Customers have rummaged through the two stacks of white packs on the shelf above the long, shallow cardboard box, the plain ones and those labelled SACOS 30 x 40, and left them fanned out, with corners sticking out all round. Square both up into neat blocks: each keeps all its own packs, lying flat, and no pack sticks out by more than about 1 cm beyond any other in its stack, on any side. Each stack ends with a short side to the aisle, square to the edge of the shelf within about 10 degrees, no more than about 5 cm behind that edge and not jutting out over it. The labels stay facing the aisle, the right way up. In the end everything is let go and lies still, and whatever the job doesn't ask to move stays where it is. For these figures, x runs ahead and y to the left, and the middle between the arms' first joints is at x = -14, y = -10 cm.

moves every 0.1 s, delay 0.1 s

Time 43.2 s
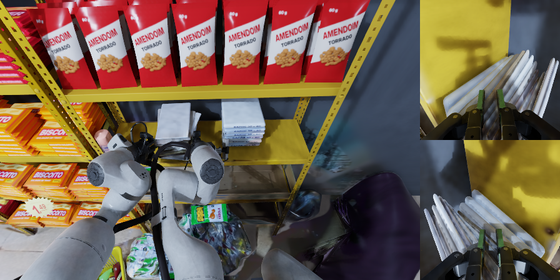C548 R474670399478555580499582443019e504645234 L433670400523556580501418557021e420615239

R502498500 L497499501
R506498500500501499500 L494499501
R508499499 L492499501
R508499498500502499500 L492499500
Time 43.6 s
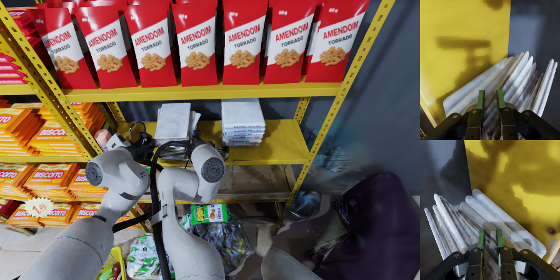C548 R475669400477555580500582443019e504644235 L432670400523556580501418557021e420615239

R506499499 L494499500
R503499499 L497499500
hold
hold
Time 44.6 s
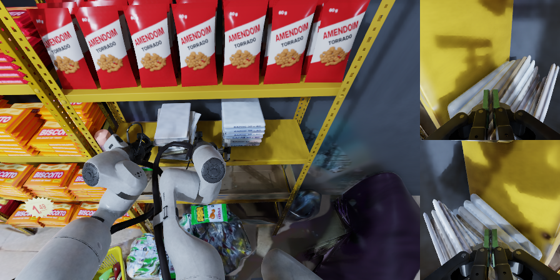C548 R476672399479557579499581442003e505644235 L430672400524557579501419558004e419614240

R492531491495491506500 L504532506493508494500
R493529492495492507500 L503528506494508494500
R491518497497493506500 L507517503497507494500
R491507501500494506500 L509507500499506495500
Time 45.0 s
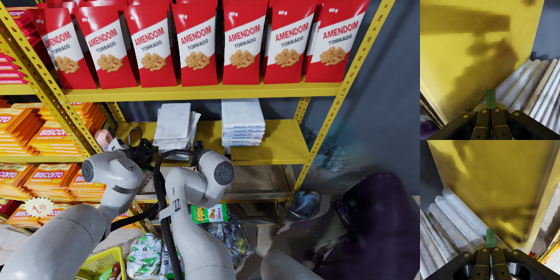C548 R473684395465561571500576435000e511637237 L432684401536561570502424565000e414612247

R491499502501497504500 L510499499500503497500
R492499501 L508501498
R489499499 L509501497
R486499499 L513501495
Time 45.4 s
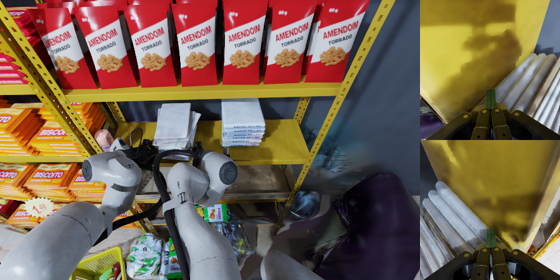C548 R471684395460559570499576435000e513634239 L434685401541560569501424565000e413612248

R485497497 L512500493
R485496495 L511498490
R483495490 L509498485
R482495486 L508498482499503498500
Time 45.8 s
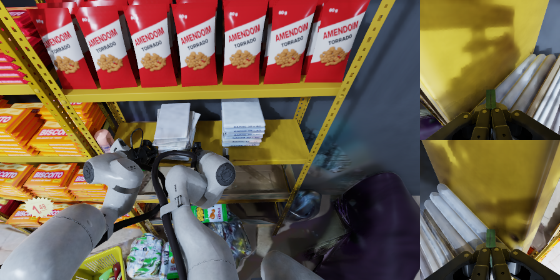C548 R470684395462559571499576435000e512635238 L434684400539560570501424565000e413613247

R482495485 L508498482500503498500
R483495486 L509498483
R483495487 L510498483
R483496486 L510498482
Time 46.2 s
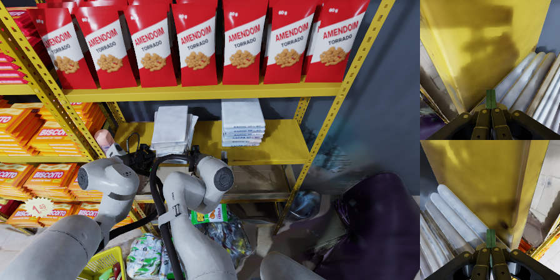C548 R469684390462560571499576435000e513637233 L432684394539560570501424564001e414614240

R483496485 L509499482
R483496485 L509499483
R483496485 L509499483
R482496485 L509499483
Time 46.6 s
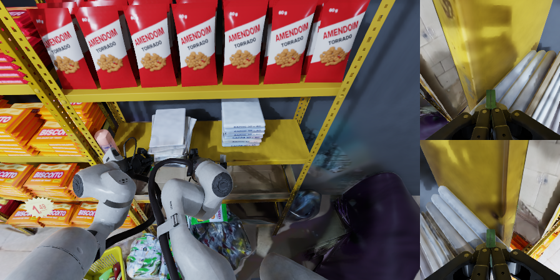C548 R467684386462559571499576435000e515639229 L431684389539559570501423564001e414616234

R482496485 L509499482
R483496486 L509499483
R484495490 L511499488499502499500
R490495495501498500500 L508498494
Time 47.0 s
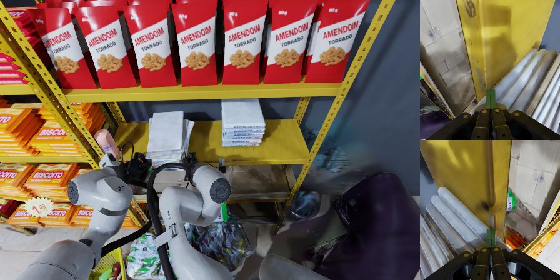C548 R466684382462560571499576435000e516641226 L429684384539559570501423564001e414618228

R494495498501499500500 L506499499500501500500
R497496499501500500500 L503499500500500500500
R500496499501501499500 L500499500501499501500
R503497500502502499500 L497499501
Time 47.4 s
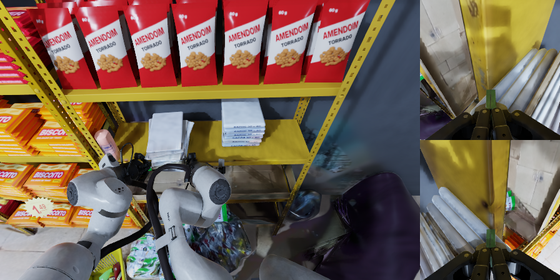C548 R466684381462559571500577436000e516641225 L429684383539560570502423564001e415618227

R506498501 L494499501501498501500
R505501501501501499500 L494501501
R502500500 L497501500
hold
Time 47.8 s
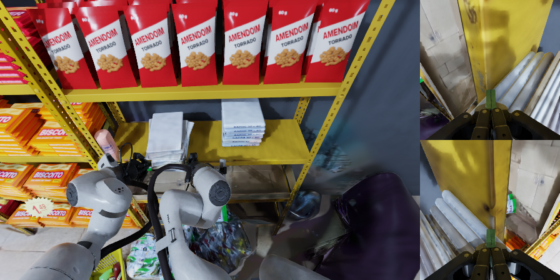C548 R468684381464559572500577437000e516643224 L428684383537559571501423564001e415619227

hold
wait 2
R508496503501504497514 L495497502502496503514
R515494505502507495510 L491494504503493506510
R519493506503509493517 L490493504503491506517
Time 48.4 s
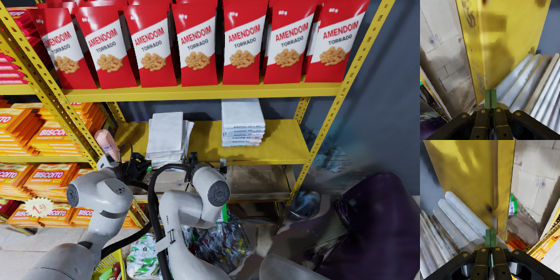C548 R470682382468559574500578438007e515644223 L426683384533559574501422562008e416619227

R517495505503508493508 L489494503503492506508
R511497518501505496506 L491497517502495504507
R504500531 L495500530
R501500537 L495501537
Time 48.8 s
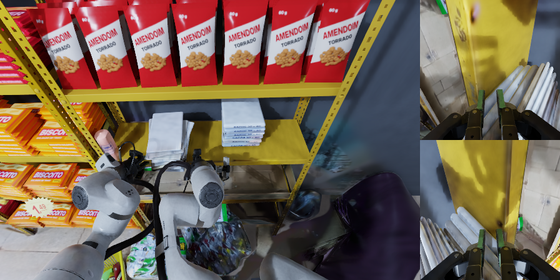C548 R475681386480558579500581441019e509650223 L423681388522558578501420560021e419619229

R500498533 L492500533500495503500
R498500524 L492498524501491507500
R498501522 L494500523500490508500
R501501526 L493501526500491506500
